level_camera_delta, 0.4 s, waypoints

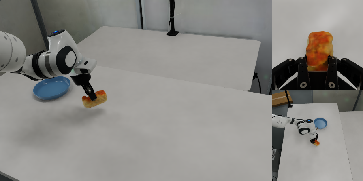R -254 680 925, 21 97 8, 43 -2 -90, 42. Camera 761, -5 57 82, 100 10 0

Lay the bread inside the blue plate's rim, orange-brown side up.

R413500578502440500461
